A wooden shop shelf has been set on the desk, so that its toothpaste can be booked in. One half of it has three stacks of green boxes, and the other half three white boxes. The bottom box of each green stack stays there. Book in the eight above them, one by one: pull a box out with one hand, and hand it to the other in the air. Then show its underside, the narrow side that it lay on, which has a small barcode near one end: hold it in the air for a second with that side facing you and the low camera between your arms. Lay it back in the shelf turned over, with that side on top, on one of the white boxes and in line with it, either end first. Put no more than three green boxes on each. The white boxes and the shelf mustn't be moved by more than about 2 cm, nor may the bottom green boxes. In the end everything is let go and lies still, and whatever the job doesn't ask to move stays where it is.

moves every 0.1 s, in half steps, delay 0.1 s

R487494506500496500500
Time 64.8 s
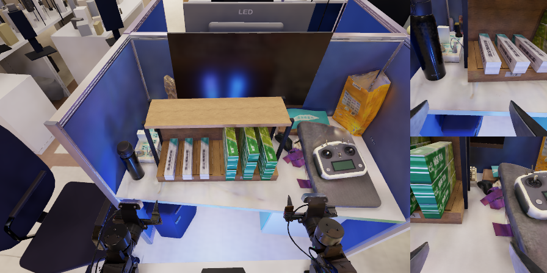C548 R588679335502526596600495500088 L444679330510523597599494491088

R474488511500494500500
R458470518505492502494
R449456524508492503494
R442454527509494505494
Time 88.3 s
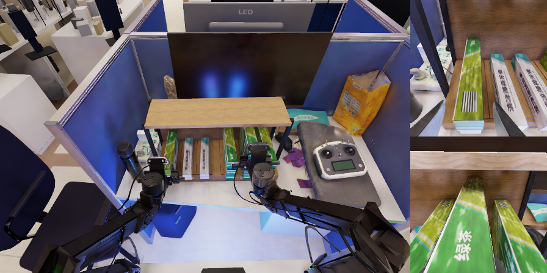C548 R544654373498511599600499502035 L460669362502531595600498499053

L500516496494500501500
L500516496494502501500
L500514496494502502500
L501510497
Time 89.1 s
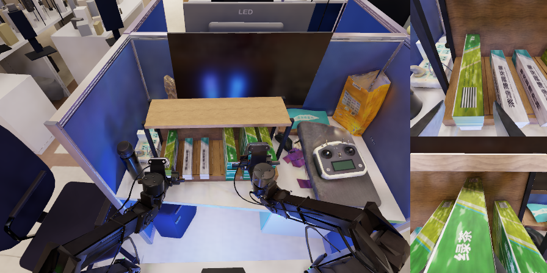C548 R544654373498511599600500502035 L460671362502533594600499498053

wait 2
R500498496500496504490 L504500498501506506500
R498496490500490509490 L507500495502512514500
R493494483499482518490 L512496493505522522500
R491498480496478521490 L514490492509526525500
R488500472496474526490 L518488490512530528500
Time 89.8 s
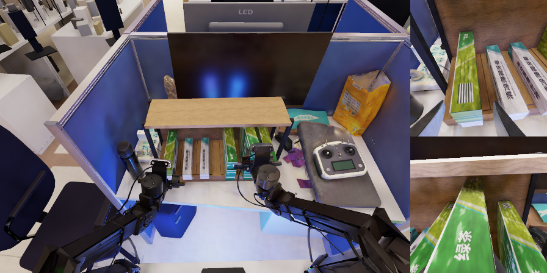C548 R544652370488510599599509511035 L462672360509533594599510487053

R486500469495472528490 L519488489513532529500
R485500465491468530490 L523488488515532530500
R486498463491466530490 L525486487517532530500
R484504459489466531490 L526486484519532529500
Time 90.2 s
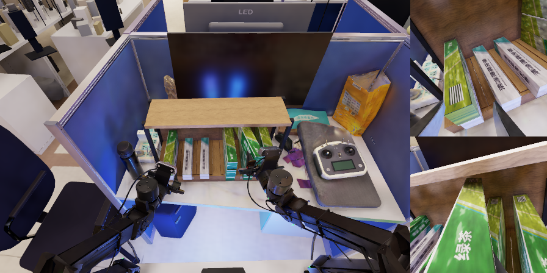C548 R543651364469508595592527528035 L465671358523530593590529469053

R483506455488468532490 L525484483521532528500
R484506453483468531490 L526486480523532527500
R486506452483466531490 L528484479523532527500
R486512452482466529490 L528484479525532526500
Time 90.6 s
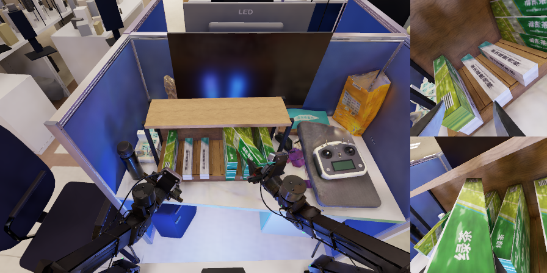C548 R541651355450507586578547542035 L470670354537524590576548456053

R485516450480466528490 L528484479525532526500
R485514450477466527490 L530486478526532524505
R484516448477466527490 L531484476527532523505
R487520449476466526490 L531484476527532523500
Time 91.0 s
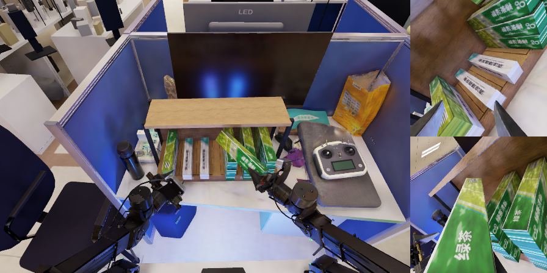C548 R540653346433506574558565548035 L475669350551519584557565450058

R487520449475466524490 L529484477529532522500
R486514452475466524490 L528486475528532520500
R486516452474468525490 L528488475530532520500
R488518453473466523490 L528488475530532520500
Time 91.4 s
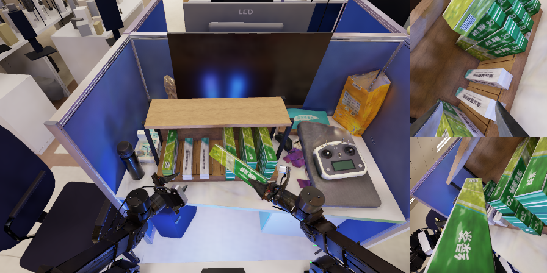C548 R538657337419505558538580546035 L480667345565514575538580453058

R490518456472468521490 L528486475530532520500
R489516459470466517490 L526486474531532517505
R490516463468466516490 L526488475532532514500
R491516465467466514490 L525486476532534514500
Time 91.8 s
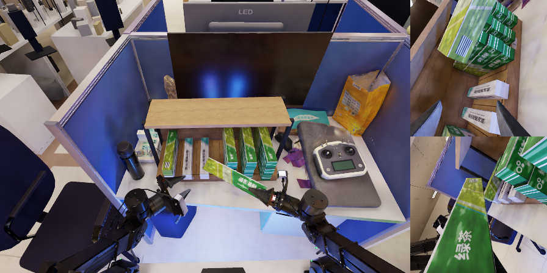C548 R537660330409503540520591536035 L484666341578509562520590462062

R492516466467468514490 L523488477532532514500
R494510476478478510490 L515488485523522508500
R494508481481480506490 L511488486523520508500
R495510485478480505490 L511488486525522507500
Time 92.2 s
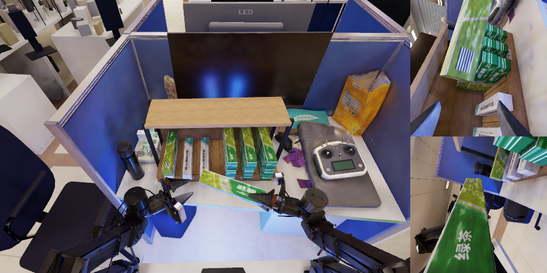C548 R536662326403502526508597525035 L487665337586506550508596474062

R495510485480480504490 L512490488522520506500
R495506485480482504490 L512490488522522506500
R495506485480480504490 L510488487524524505500
R496508486482484503490 L508492488521520504500
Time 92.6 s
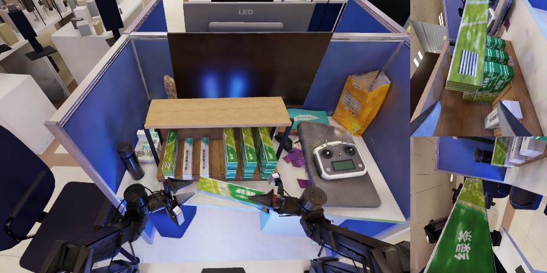C548 R535663323401501514503599514035 L489664335592503538502599486062

R494506487486486502490 L508492488519518503500
R494504487486486502490 L507492491520518502500
R497506493487490501490 L506494493513512501500
R498504496493494499490 L503494497507506501500
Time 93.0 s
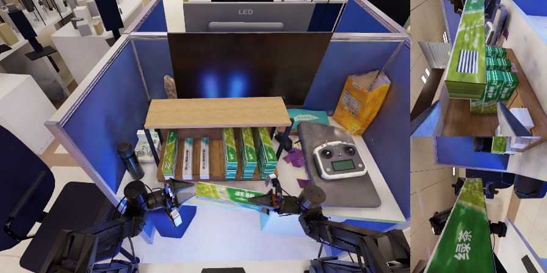C548 R535664321400500507501600507035 L490663334596501529500600497062

L502494499
R499506498
R499508498494498501490
R499508498
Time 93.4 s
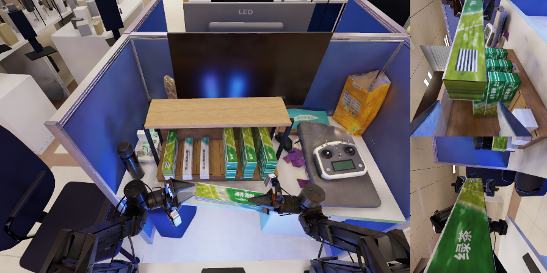C548 R534664321400500507501600507035 L490663334596501529499600498062

R499504498
hold
hold
hold
L513500494504506500500
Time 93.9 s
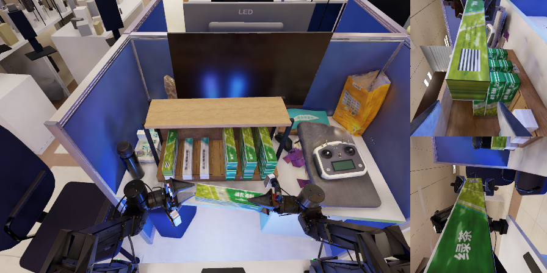C548 R534664321400500506501600506035 L491662334596501528499600498062

L528498490509512500500
L536498489512514502500
L535496489512512502500
L522498495509506500500
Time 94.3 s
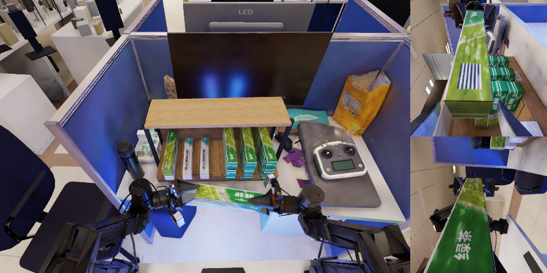C548 R534664321400500506501600505035 L497662331598501520499600502062

L519500498
L520500502
L516500502
L512498503502496499494
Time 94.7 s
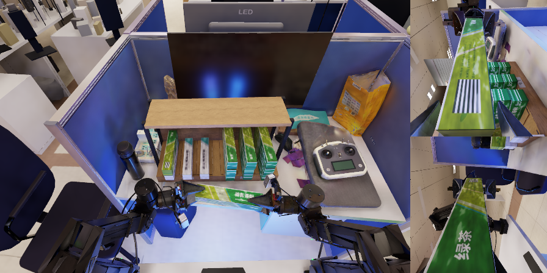C548 R534664321400500506501600505035 L500662330598501518499600504062

L514498503502496499494
L514500503
L514500503500498500489
L514498503500498500489
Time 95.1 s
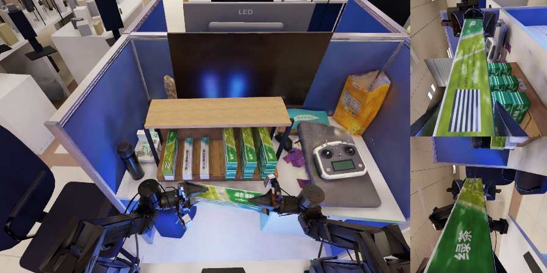C548 R534664321400500506501600505035 L503662330598500519499600504052

L510500502500498500460
L506502504500498500460
L503498503502498499464
L503498503502498499467
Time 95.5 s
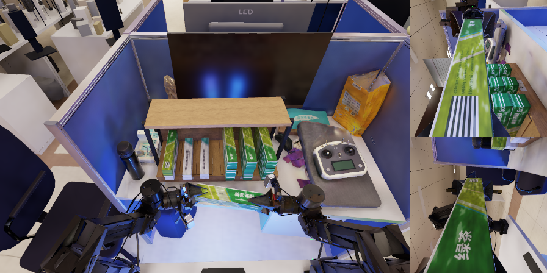C548 R534664321400500506500600506035 L504663330598501519498600504033

R500502500499500498524 L503498501502498499467
R500502500499500498524 L503498501502498499467
R500502500499500498516
L499496503
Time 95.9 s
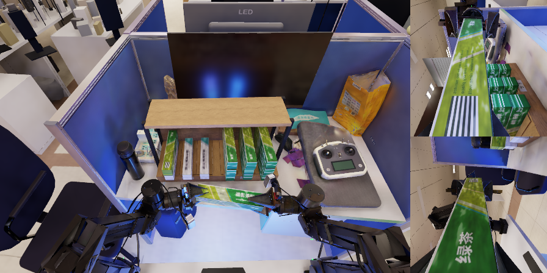C548 R534664321400501506501600505058 L504663330598501520498600503033

L500496500
hold
hold
hold
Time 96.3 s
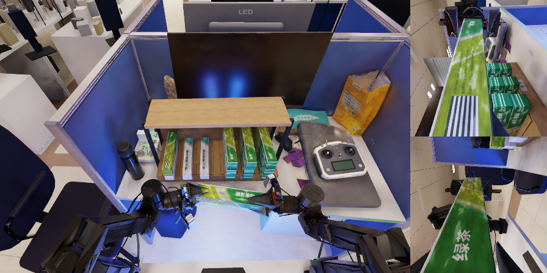C548 R534664321400501506501600505058 L504663330598501520499600504033

hold
hold
hold
R515500504501508502500
R529498507501514502500
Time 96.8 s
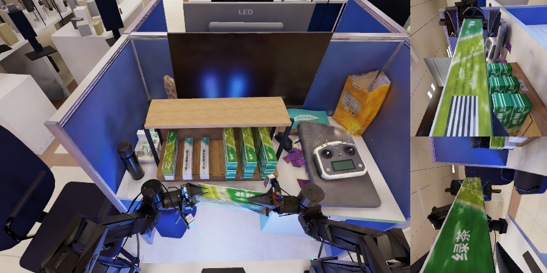C548 R535664321400501507501600506058 L504662330598501520499600504033

R544496507501522502500
R553498507499528503500
R556500508497528503500
R554498509499528503500
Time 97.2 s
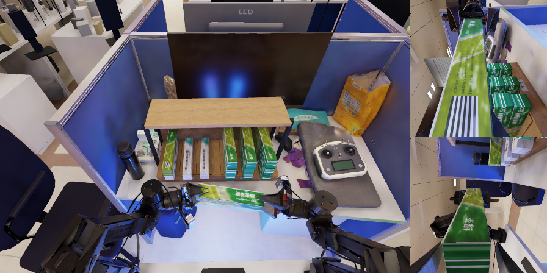C548 R545664323403500524501600506058 L504662330598500520499600504033

R546498511503526501500 L496498506493494499490
R539500514504524500500 L493496509487488499490
R529502518507522497500 L488494518479480496490
R523500523511522495500 L485496522472474495490
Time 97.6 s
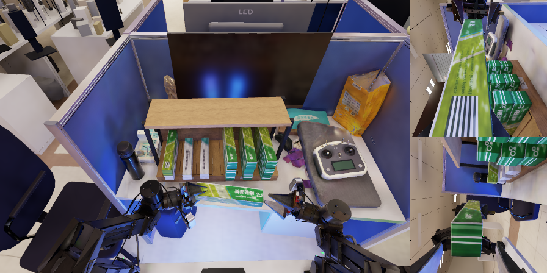C548 R552663325408499539503599510058 L503661332596500526500600498033

R518506527513524494500 L483496527469470494490
R514508531514524492500 L482494529466468493490
R507506532519524488500 L479494533465468489490
R502506534520522487500 L477494536467468488490
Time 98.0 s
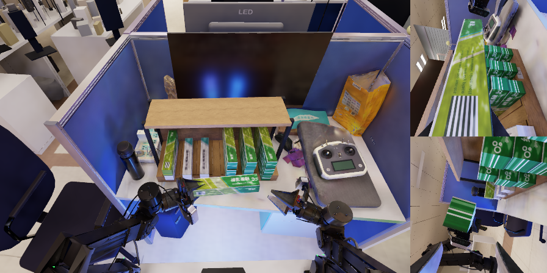C548 R555664330414499551510598518058 L500659337589503545507598480033

R498506536523522483500 L475494537468468486490
R494504535524522481500 L475490537469468485490
R489504535525524478500 L474488540472468481490
R487508536525524476500 L473488542472468481490
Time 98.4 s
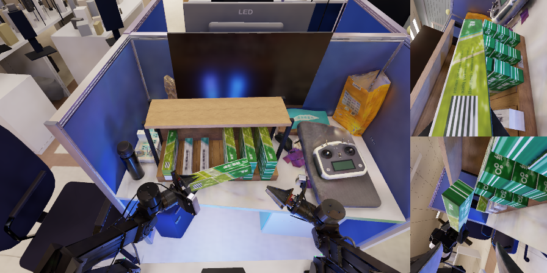C548 R553665336421500561523592530058 L495659343579506562521591464033

R484508538526524474500 L473492542474468481490
R482506538525526472500 L474494540474468481490
R481504537526526469500 L474498540475470478490
R481504537525528467500 L474502542475470478490
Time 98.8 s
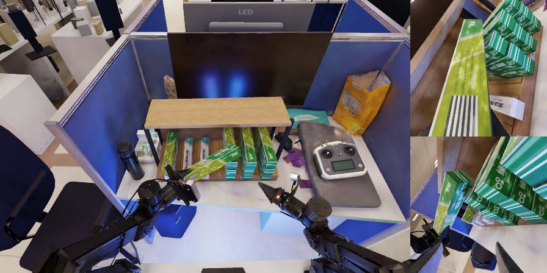C548 R548667342430504571544581539058 L490659350565510575539581456033

R478506536523528468500 L474506542475470478490
R478504534523528468500 L476508541477468477490
R477498532522530466500 L479514537477468477490
R477494532521530467500 L479518537477468477490
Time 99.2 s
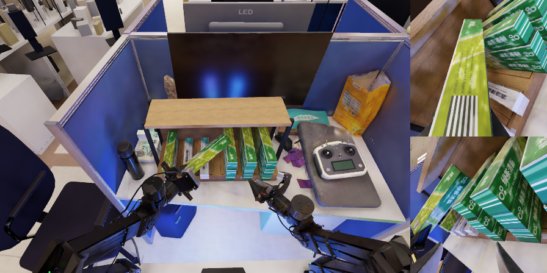C548 R542668347442508581565564541058 L486662357551515585558567453033

R478498529518530466500 L481520537476470475490
R479502527516530467500 L482520534478470475490
R478500525516530467500 L485522531480470474490
R480498524514532468500 L487524530480470474490
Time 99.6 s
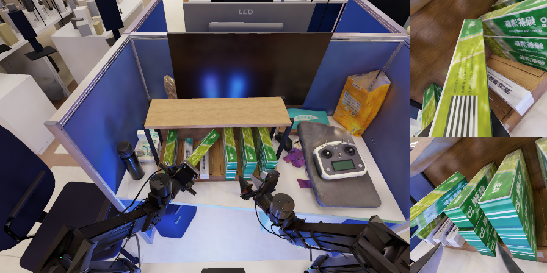C548 R536669352458511590584543534058 L482668363536523590575550457033

R483498521512530468500 L489522529482468473490
R484498518511530469500 L490522526483468470490
R485500515510528472500 L490520522485468470490
R486502513506526473500 L491518519485468471490
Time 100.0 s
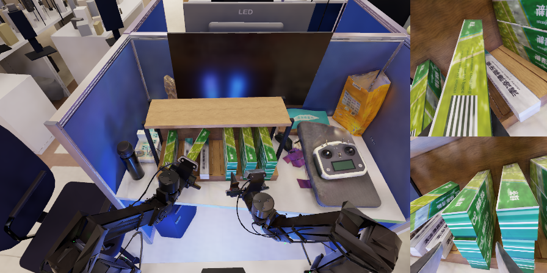C548 R531670355476511596595522521058 L481674367522531593589532468033

R495500509504518485500 L493508514492478482490
R496500506503516486500 L494506511494478481490
R494502507502516484500 L494508511495476478490
R495502504501514487500 L496506511495480483490
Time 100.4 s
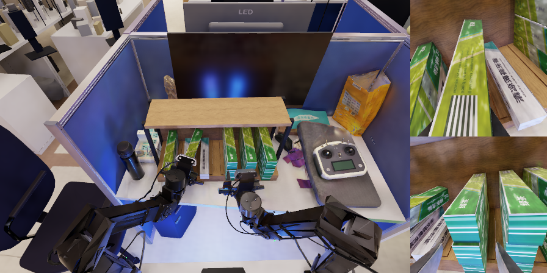C548 R528669357487510599599511512058 L480677369513534593596518480033

R497506503502512488500 L493506509497480482490
R495504504502512488500 L493506509496476480490
R494500502500510491500 L495506509497480484490
R497500503501510493500 L493504509498480486490
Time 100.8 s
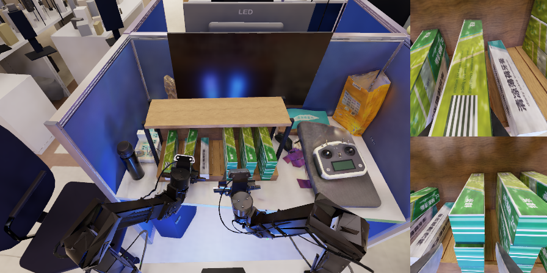C548 R526670358494510599600503506058 L480679370505537593599506492033

R499504503500510491500 L495506509498480486490
R501504502499508494500 L494502507500486491490
L495500504501494497490
L495496504
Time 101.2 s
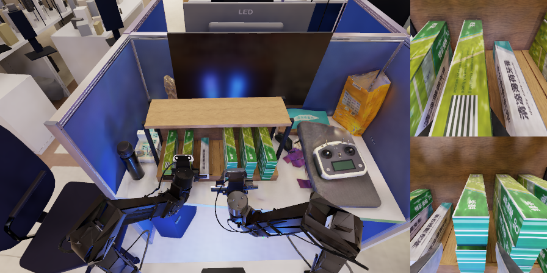C548 R526670358498511599600499502058 L479680371501538593600500499033

L495496504
L497496503
L497496503
L497496503
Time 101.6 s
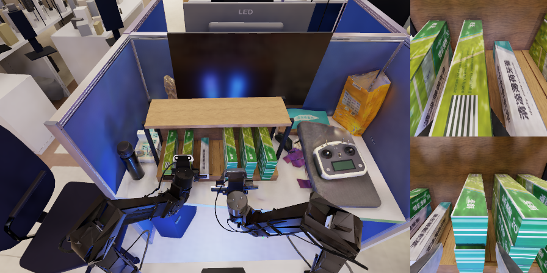C548 R526670358498511599600499502058 L479680371501538593600500499033

L497496503
L496496502
hold
hold
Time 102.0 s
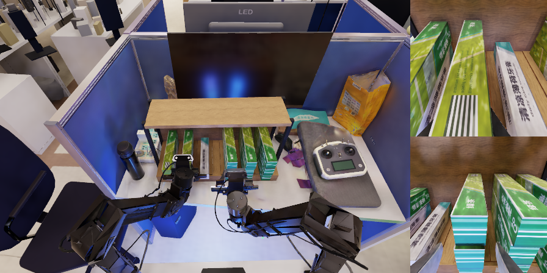C548 R526670358499511599600499501058 L479680371500537593600500500034

hold
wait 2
R499498513 L503502501502498499490
R499498529 L505506502504498500490
R498498545 L505512502
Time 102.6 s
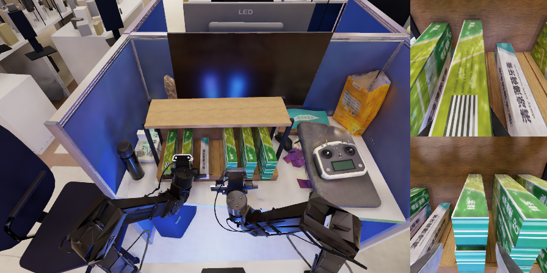C548 R526670360499510599600500501058 L479680371499535594600500501034

R497500554 L504516500503500501490
R496502552 L501516497
R498502545 L503512497
R496502532499496498493 L503510497500500500520
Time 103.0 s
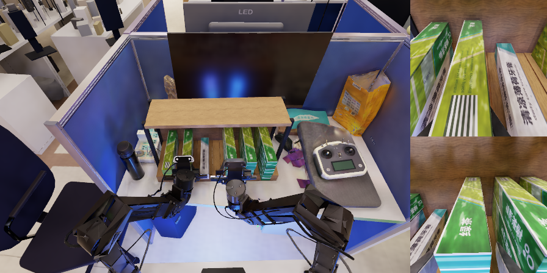C548 R526670370500511599600500500058 L479681372498534594600500502034

R497500523500496500493 L501510497498500501520
R497500512500496500469 L501508497498500501517
R499500507499498498472 L502516495494502502500
R499500503499498498485 L503512486494502502500
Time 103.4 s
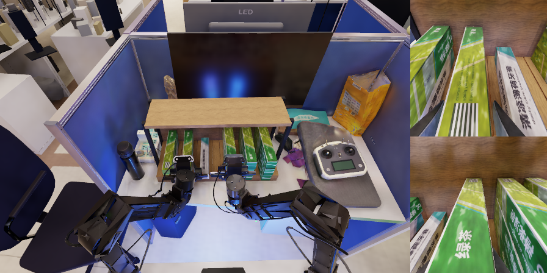C548 R526670373499511599600500501035 L479680372498532595600499503053

R499500503501498497490 L501506478493502503500
R498492501501498497491 L501492467494502502500
R500486500500500500491 L499484463494500502500
R500488500 L499494472493500505500
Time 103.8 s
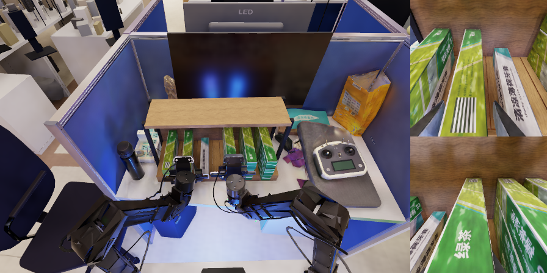C548 R526670373499511599600499501034 L480676368499531595600498502053

R499484498 L497498477493500505500
R499480498 L498500479493502503500
R500480496 L500496480494502502500
R498480496 L499500483493502503500
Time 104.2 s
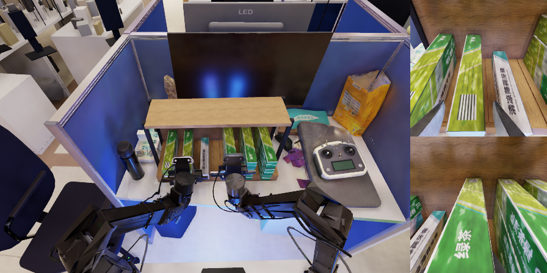C548 R526669372499513599600498502034 L480672365499531595600499502053

R499478498 L499504483493500505500
R501478497 L498502486494500502500
R501476497504500505490 L499500487494500502500
R501476497504500505490 L500498489494500502500
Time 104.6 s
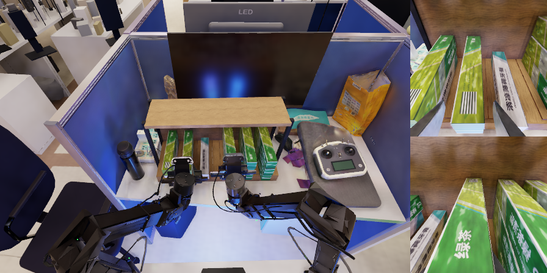C548 R526668372498513599600497502034 L480670363498532595600499502053

R501478497504500505490 L500502491495502504500
R499482498504500505490 L499508494495502504500
R499484498504500505490 L499512494494502502500
R500484500504500505490 L499514494494502502500
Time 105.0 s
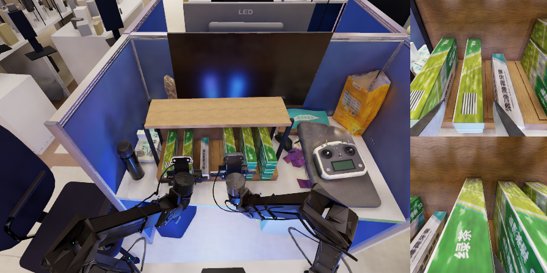C548 R526668372498513599600497502034 L480669362498532595600499502053

R500484500504500505490 L500514496494502502500
R500486500504500505490 L500516496495502504500
R500488500 L502512495494502502500
R500492500 L501508497
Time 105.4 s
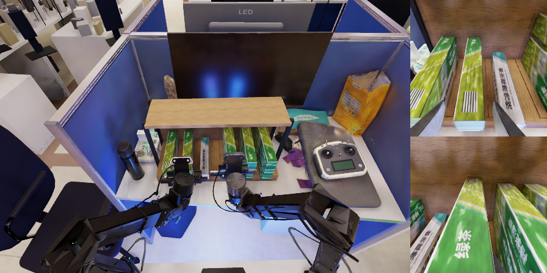C548 R526666372498512599600499502034 L480670362498533594600500502053

L502504499
hold
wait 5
R500500496500496504490 L501500497501506508500
R500500491500492509490 L502500495502514514500
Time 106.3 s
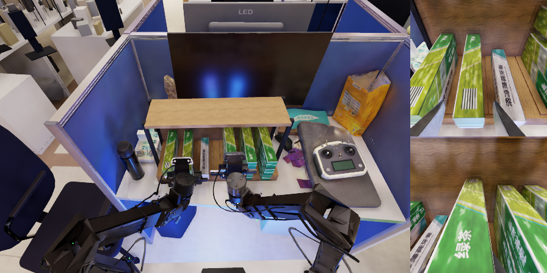C548 R526666371497511599600500503034 L480670362499534594600501500053

R501500487499484518490 L505496491506522524500
R504498483497480523490 L505492491507528527500
R504498479497474528490 L507490491511530530500
R502498475496472530490 L508490488514532531500
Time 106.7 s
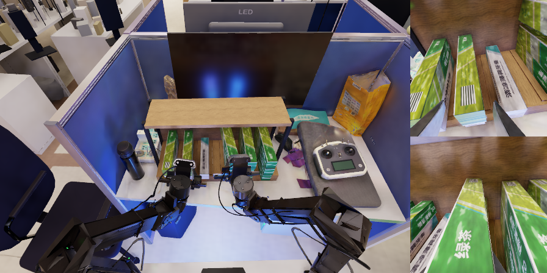C548 R527665368484512598598513514034 L481670360509532594597517485053

R502500471492470532490 L509490485515532530500
R504496468493468534490 L511488484517534530500
R504498463490468533490 L510488483517534530500
R503498462488468533490 L511488480519534529500
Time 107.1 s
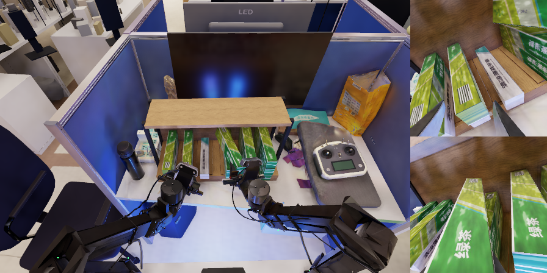C548 R529666361464512593589533531034 L482669357523527593588536468053

R507498460488468532490 L510488478521532528500
R506498458485466531490 L512488477523532527500
R506498454485466531490 L512486477525532526500
R506500454484466529490 L511486476525534526500
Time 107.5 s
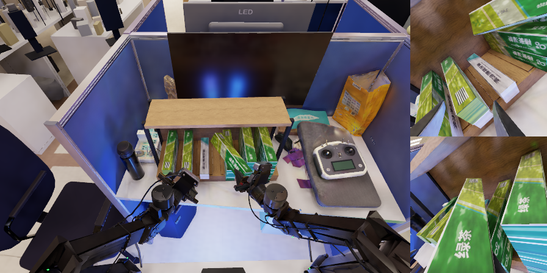C548 R532664354445510583574553542034 L483668353538522590572554457053

R508502453481466528490 L510488474526534526505
R507498451481466528490 L512490473526534526505
R506502449479466527490 L514488472527532523500
R505504450476464526490 L514488472527532523500
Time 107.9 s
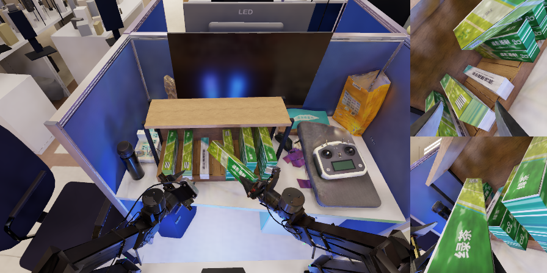C548 R534664345429507570554570548034 L485667348553516583554570453058

R505502452475464524490 L513488470529532522500
R505502452475464522490 L513490470529534522500
R505502452474464520490 L513490470528534520500
R503502453471464519490 L513490470530534520500
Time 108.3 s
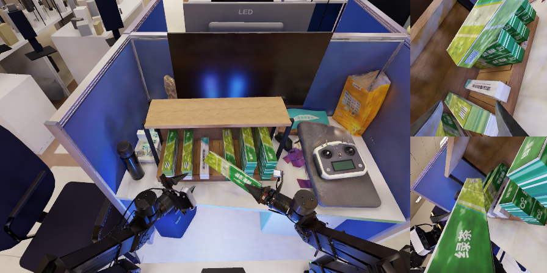C548 R536664336415505553532583545034 L486665344567511573534583456058

R502498455471466519490 L512492468530534520505
R503498457470466517490 L512492468532534519505
R502500460470468515490 L512494468531534517500
R499502463469468514490 L513494470531534517500
